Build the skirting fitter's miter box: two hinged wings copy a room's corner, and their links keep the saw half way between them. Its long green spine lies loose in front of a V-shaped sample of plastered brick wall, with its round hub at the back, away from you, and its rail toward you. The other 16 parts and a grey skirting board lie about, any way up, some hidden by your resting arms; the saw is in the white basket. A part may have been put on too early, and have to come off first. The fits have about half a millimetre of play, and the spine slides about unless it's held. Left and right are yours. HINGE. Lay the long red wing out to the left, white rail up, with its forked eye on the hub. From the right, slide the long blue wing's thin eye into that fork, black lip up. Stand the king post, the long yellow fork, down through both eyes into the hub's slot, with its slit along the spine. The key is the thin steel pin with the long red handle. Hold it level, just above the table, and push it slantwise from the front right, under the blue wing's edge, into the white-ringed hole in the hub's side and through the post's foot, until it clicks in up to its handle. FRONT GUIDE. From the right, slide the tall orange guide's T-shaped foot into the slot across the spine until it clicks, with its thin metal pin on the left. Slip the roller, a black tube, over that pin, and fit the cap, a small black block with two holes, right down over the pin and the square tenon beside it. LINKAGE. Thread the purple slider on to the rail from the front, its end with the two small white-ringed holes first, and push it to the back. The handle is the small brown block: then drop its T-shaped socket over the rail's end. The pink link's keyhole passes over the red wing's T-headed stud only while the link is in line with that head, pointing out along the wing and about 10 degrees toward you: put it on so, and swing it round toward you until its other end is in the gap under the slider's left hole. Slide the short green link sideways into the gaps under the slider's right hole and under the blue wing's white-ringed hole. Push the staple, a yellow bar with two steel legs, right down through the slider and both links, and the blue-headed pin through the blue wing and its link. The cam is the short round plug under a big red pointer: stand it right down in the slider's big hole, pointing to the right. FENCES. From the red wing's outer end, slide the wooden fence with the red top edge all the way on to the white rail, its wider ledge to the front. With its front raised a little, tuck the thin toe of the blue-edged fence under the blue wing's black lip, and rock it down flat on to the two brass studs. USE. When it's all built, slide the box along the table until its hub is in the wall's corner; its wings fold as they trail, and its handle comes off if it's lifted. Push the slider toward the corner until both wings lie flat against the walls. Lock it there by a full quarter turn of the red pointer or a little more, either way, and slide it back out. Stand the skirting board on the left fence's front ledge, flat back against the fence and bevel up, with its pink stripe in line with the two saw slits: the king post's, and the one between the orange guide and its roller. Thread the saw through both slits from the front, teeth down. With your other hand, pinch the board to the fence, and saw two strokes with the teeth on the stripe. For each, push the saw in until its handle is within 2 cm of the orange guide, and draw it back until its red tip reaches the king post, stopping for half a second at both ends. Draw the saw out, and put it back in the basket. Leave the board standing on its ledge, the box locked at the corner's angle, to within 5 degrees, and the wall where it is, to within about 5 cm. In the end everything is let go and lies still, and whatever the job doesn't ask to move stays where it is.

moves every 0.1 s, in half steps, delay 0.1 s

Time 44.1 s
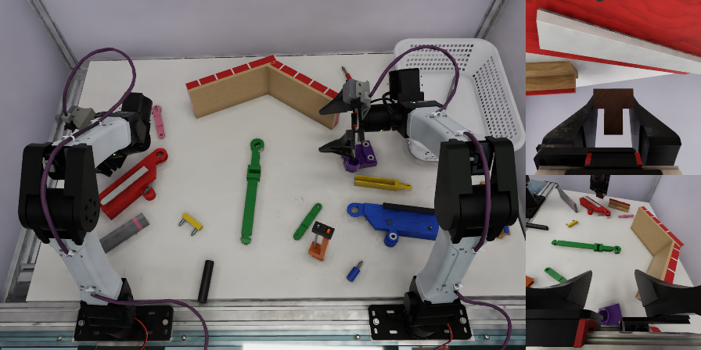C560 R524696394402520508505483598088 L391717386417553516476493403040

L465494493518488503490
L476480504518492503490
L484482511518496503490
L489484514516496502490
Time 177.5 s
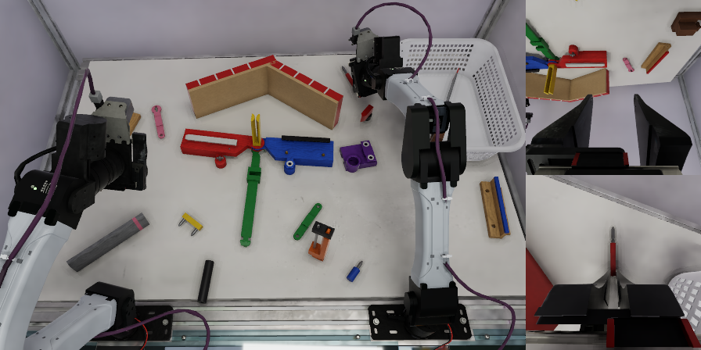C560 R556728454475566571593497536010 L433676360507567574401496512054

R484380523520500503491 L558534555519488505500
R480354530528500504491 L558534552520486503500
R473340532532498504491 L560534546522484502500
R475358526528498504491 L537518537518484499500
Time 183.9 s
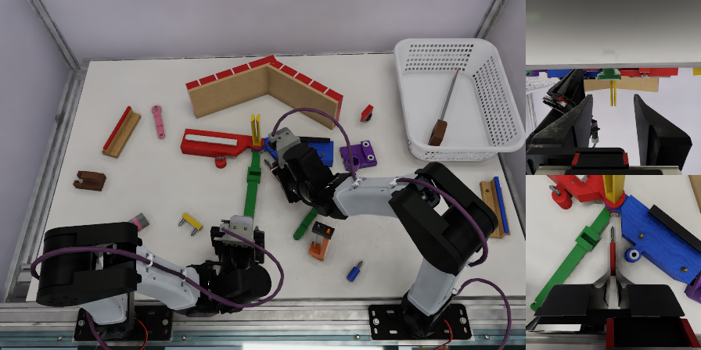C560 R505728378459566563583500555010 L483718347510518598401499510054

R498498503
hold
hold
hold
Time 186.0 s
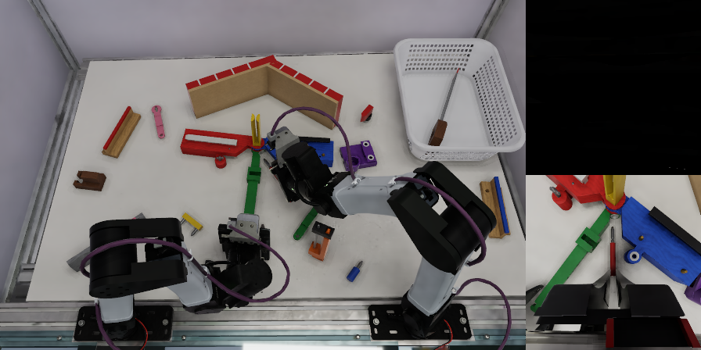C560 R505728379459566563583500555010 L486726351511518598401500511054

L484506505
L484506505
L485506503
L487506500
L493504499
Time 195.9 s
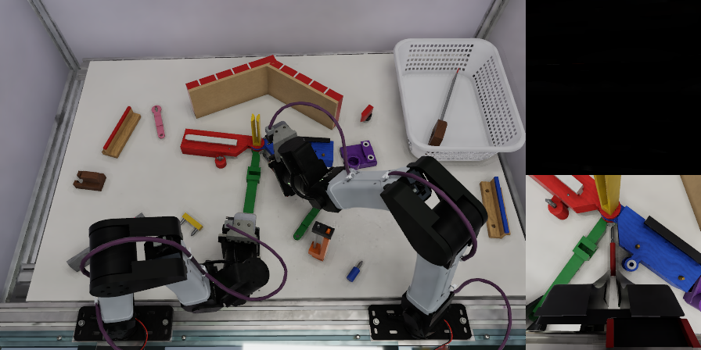C560 R503728383461565565585499552010 L484727352510519598401499510024

R493504502
R493504502
R493504502
R493502502
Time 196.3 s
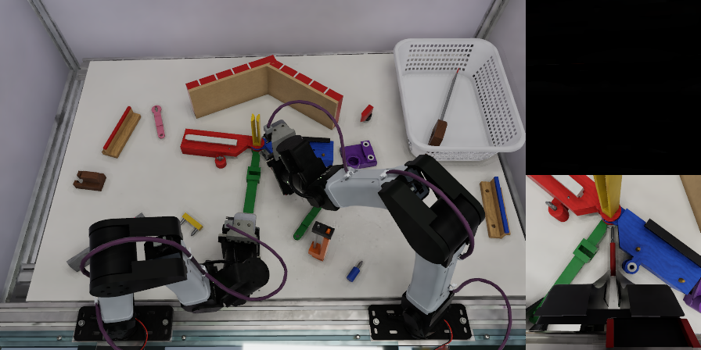C560 R503728384461566565585499552010 L484727352510519598401499510024

R493502502
R492502504
R492500507
R491500508
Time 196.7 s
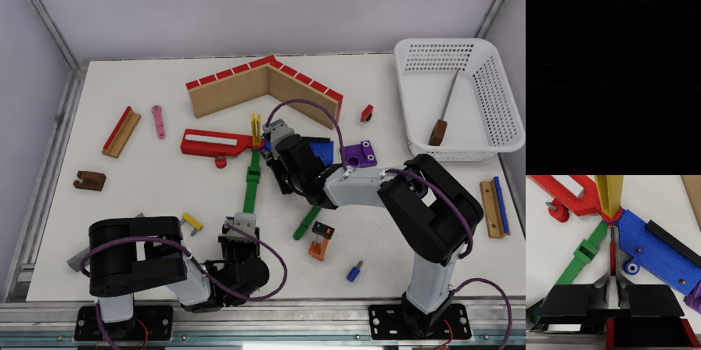C560 R502728384461566564585499552010 L484727352510519598401499510024

R494500508
R495500506
R496500505
R496500505
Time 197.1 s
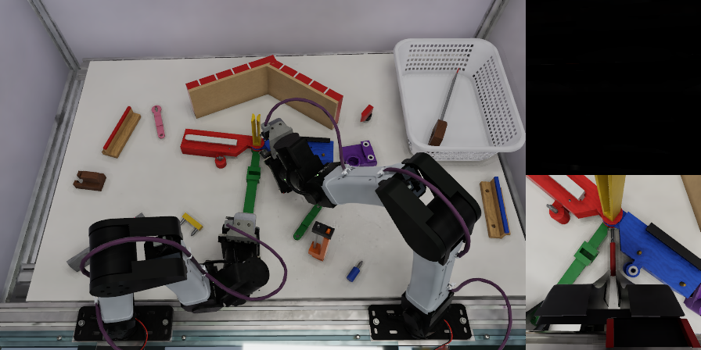C560 R502728385461566564585499553010 L484727352510519598401499510024

R496500505
R496500505
R496500502
R496500502
R496500502
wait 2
R495500506
R491500511
R488498516
R488496516
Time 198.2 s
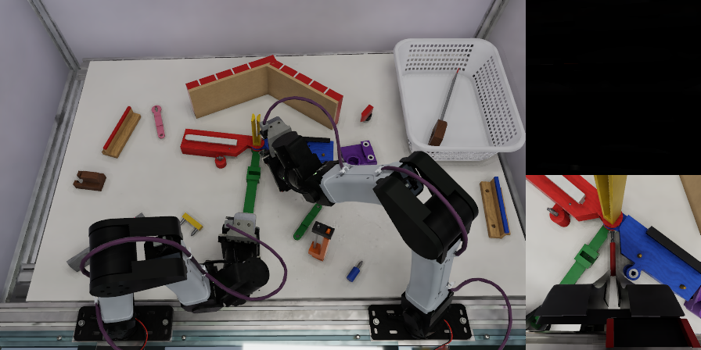C560 R501728386461566564585499552010 L484727352510519598401499510024

R487494517500498503491
R487490517
R488488516502496504491
R488486516503496502491
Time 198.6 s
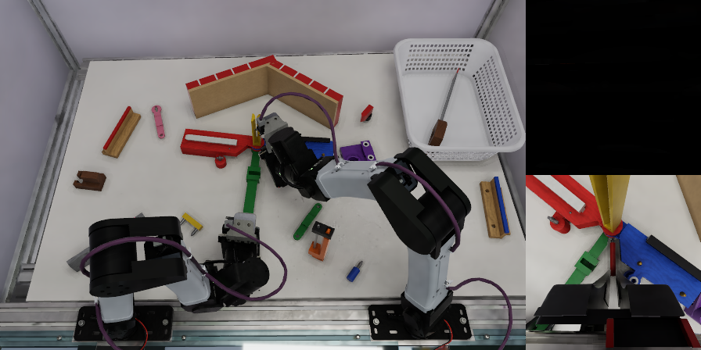C560 R499728388461566565585499552010 L484727352510519598401499510024

R489486514505496504491
R490486513505498504491
R490486510504498505491
R492488507
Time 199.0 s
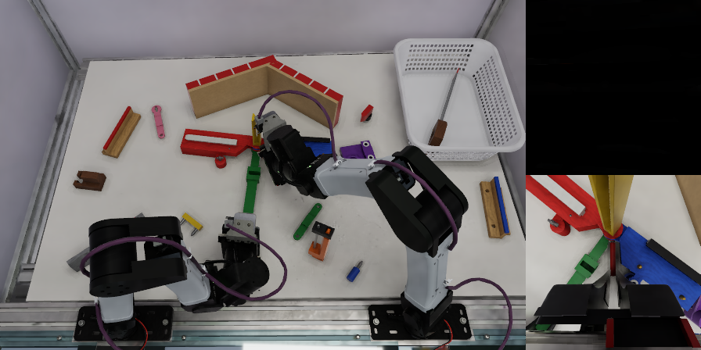C560 R498728390461566564585499552010 L484727352510519598401499510024

R495492504502498504491
R496494502500498503491
R496496502
R496496502
R496496502
R496496502
R496496502
R496496502
R496496502
R497496500
R496496502
R496496502
R496496502
R496496502
R497496500
R496496502
R496496502
R498494503
R495490506
R494486508504500505491
R491482511506500505491
R489478514508500506491
R489480514509500507491
R489480514511500509491
R489480514511502509491
R487480513511504509491
R487478513508504506491
R487476513505504504491
R491476515504502505491
R492476517504500505491
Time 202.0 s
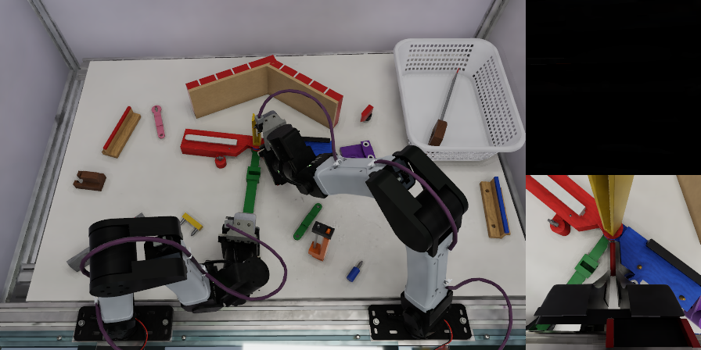C560 R498728390461567564585499552010 L484727352510518598401499510024

R492476517505498506491
R492478517506496505491
R493480515509496507491
R492482514513496510491
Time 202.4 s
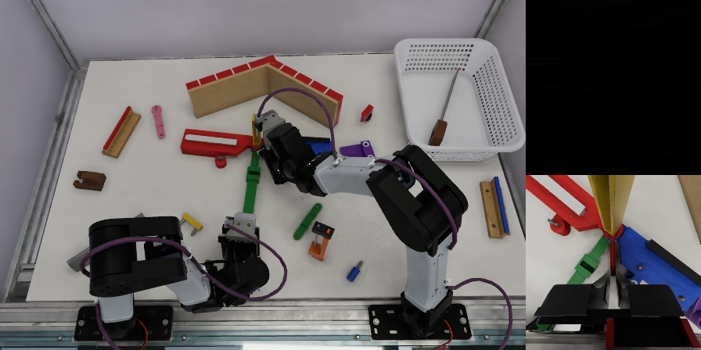C560 R498728390461567563585499553010 L484726352509518598401499510024

R492480514511500509491
R490480513509502507491
R490480513508502506491
R490480513508502506491
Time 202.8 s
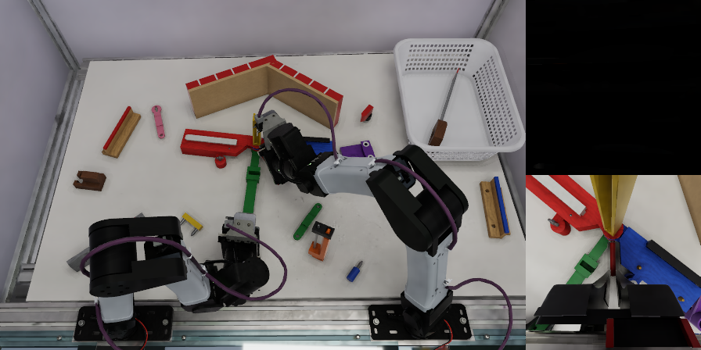C560 R498728390461567563584500553010 L484726352509518598400499510024

R491486511506502505491
R492490507505502504491
R495494504503502502491
R497498500
R500500500502502501491
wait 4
R498496503
R496494505
R494488508505502504491
R493484512506502505491
R491482515506502505491
R489478517508502506491
R489478517508502506491
R489480517508502506491
R488478516508502506491
R488478516508502506491
R488478516508502506491
R489478517508502506491
R489480517508502506491
R491480515508502506491
R491480515508502506491
R491480515508502506491
R491480515508502506491
R491480515508502506491
R492480514506502505491
R492480514506502505491
R492480514506502505491
R492480514506502505491
R491482511506502505491
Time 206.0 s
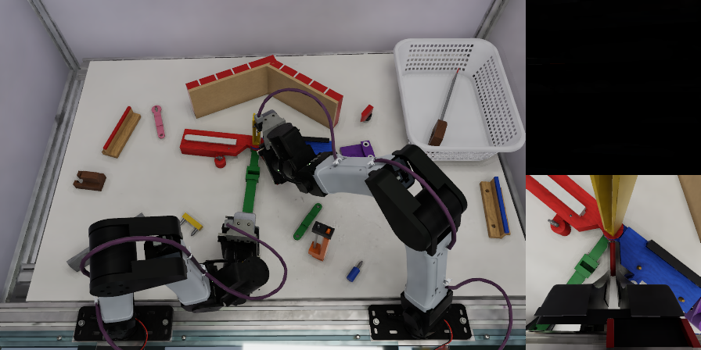C560 R498728390460567563585500553010 L484726352509518598400498510024

R494482511506502505491
R494482511506502505491
R494482511508502503491
R494482511508500503491
R494482511508500503491
R496484512508502503491
R495484509508502503491
R495484509506500502491
R498486509
R499490504
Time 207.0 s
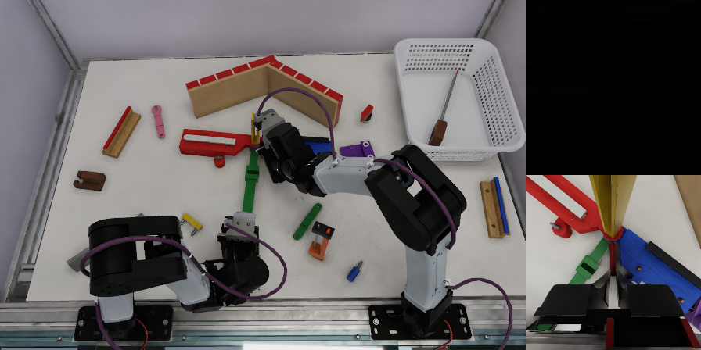C560 R497727391460565564585500553010 L484726352509518598400498509024

R498490503
R498490503
R498490503
R498490503
R498490503
R498490503
R498492503
R499492502
R499494502
R499494502
R499494502
R499494502
R499494502
R499494502
R499494502
R499496502
R499498502
R499498502
R500500500
R500502500
R500504500
R500504500
R500506500
R500506500
R500506500
R500506500
R500506500
R500506500
R500506500
R500506500
R500506500
R500506500
R500506500
R500506500
R500504500
R500504500
R500504500
R500504500
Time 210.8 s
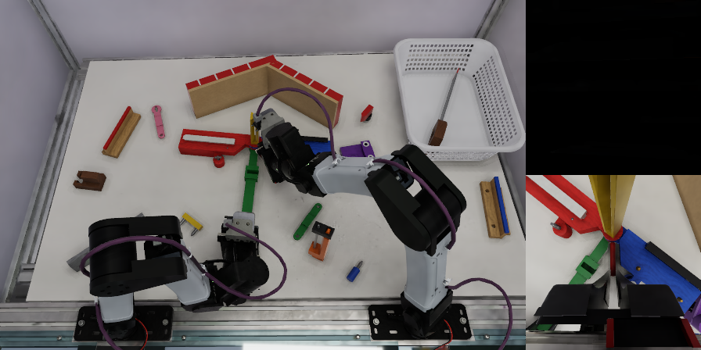C560 R497727391460565565585500553010 L483726352508518598400499509024

hold
hold
R500502500498500499514
R500502500498500499509
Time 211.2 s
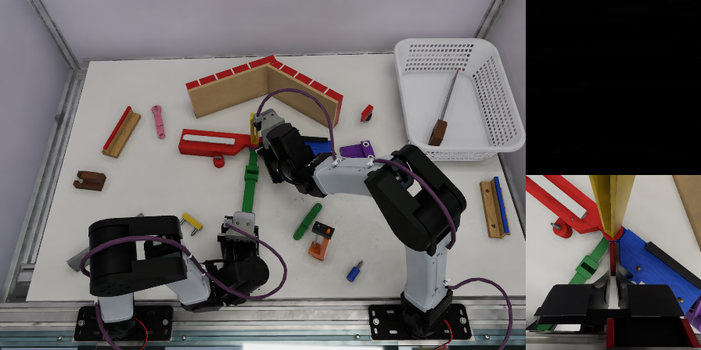C560 R497727391459564565585500553010 L483726352508518598400499509024

R500502500498500499508
R511524483489498491500
R518544466478494486500
R522552462475494483500
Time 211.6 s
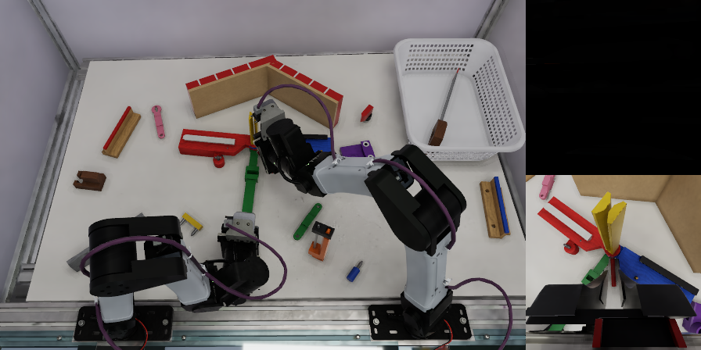C560 R494720396457554572586500551019 L483726352509518598400498509024

R523554460475494483500
R522552462475494483500
R523548464478496483500
R520544467479496484500
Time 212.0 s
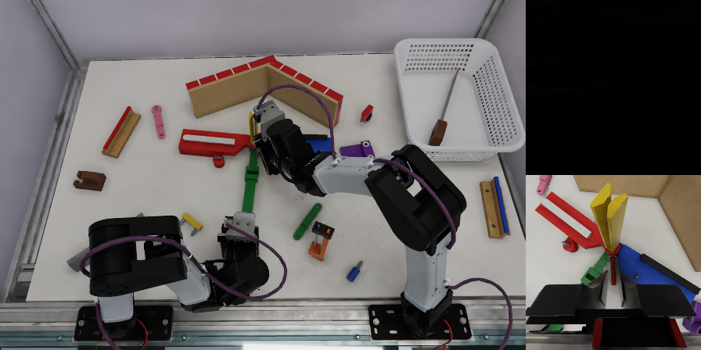C560 R494722395457556570585500552019 L483726352509518598400498509024

R518536473484498488500
R515528481487498490500
R511520486491500493500
R509514492494500495500
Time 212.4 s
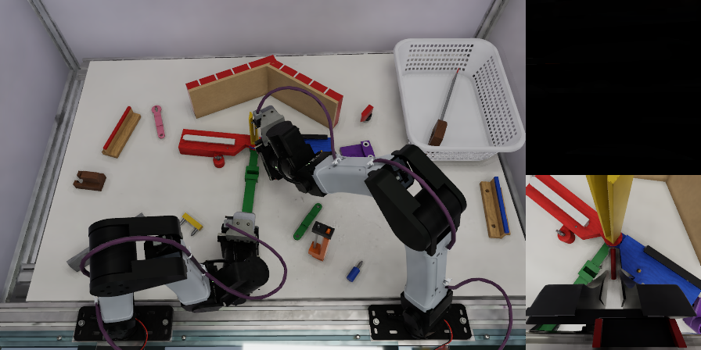C560 R496725392458562566585500553019 L483726352509518598400498509024

R505508496
hold
hold
hold
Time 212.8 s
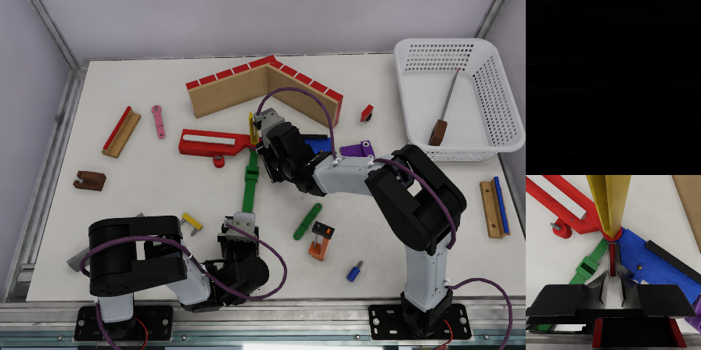C560 R497727391460565564585500553019 L483726352509518598400498509024

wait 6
R501496498
R502494494
R506488489
R509482485
R515474474
R521466466
R528454454
R532448446
R519428462
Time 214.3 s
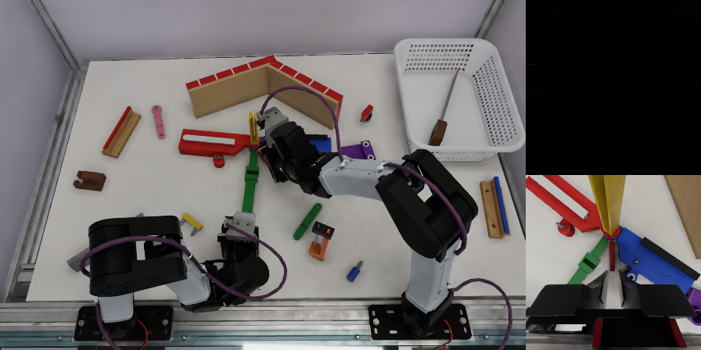C560 R499723389459564565585500553019 L483726352509518598400498509024

R507410481
R494388495496500495527
R486364505497500498527
R492350497498500499520
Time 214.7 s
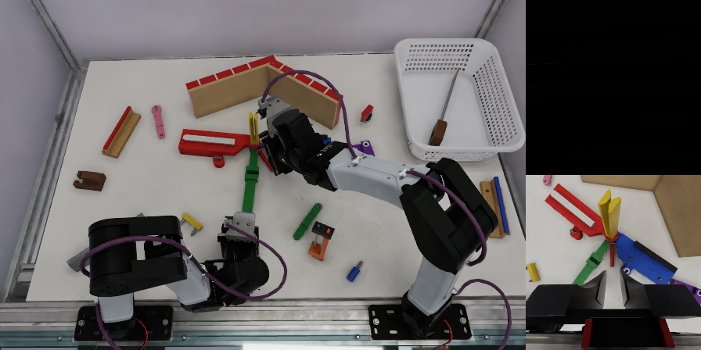C560 R499709389459563566585500553036 L483726352509518598400498509024

R505352484
R521360463495498494500
R530366448492496491500
R546378424490490490500
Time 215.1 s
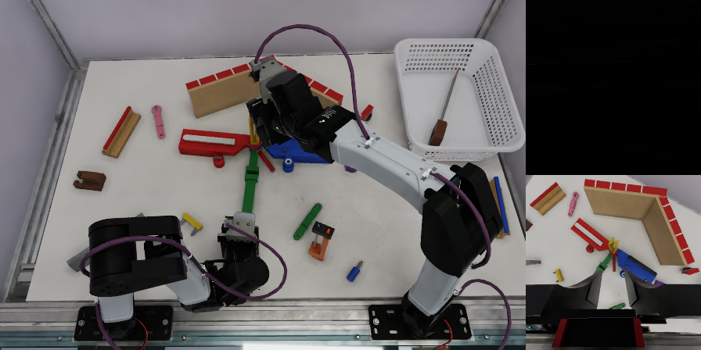C560 R496688392457561567585501553046 L483726352509518598400498509024

R554384408490486490500
R565404383490478490500
R569416371492472491500
R566442372492470491500
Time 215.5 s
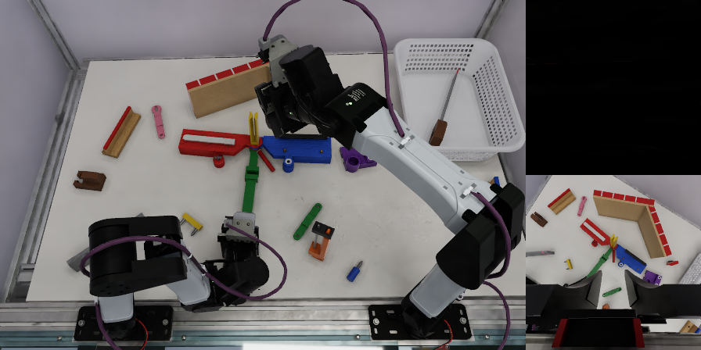C560 R501668385456562565583500556046 L483726352509518598400498509024

R559460378493468492500
R551476388493468492500
R547498390493468492500
R547516390492466491500
